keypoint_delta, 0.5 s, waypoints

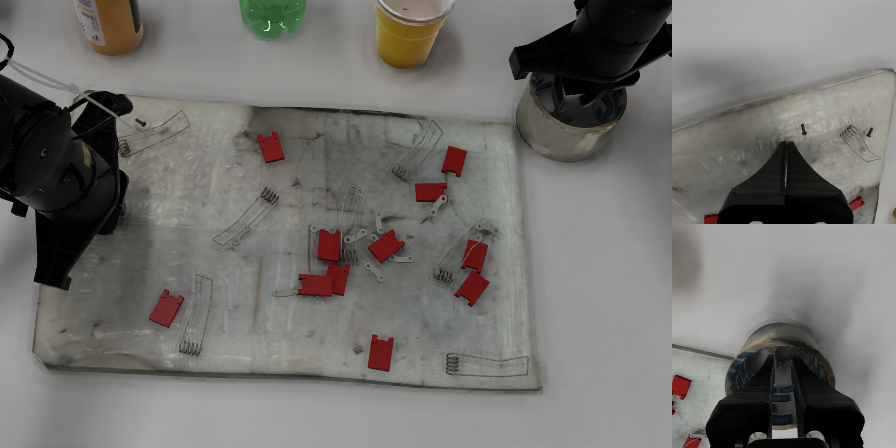R 253 673 471, -1 100 9, 98 -1 20, 14. L -139 683 343, 12 96 25, 22 -27 94, 0. Camera 710, 6 89 44, 100 -7 0

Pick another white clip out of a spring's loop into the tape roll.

R485456489500499500491500497 L496509496497503491496501491
